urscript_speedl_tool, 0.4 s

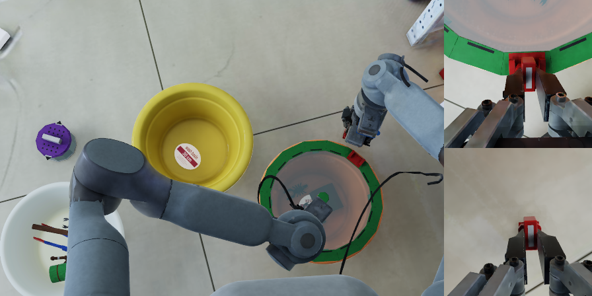R 335 1397 373, -4 99 -11, -95 0 32, 12. L 146 1288 89, 4 100 4, 74 0 -67, 12. Camera 1433, 0 97 23, 100 0 0

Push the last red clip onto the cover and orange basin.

speedl(in_tool([0.041, -0.013, -0.117, -0.01, -0.01, 0.13]), a=5) # right
rq_move(255) # right
speedl(in_tool([0.000, 0.000, 0.000, 0.00, 0.00, 0.00]), a=5) # left
rq_move(255) # left
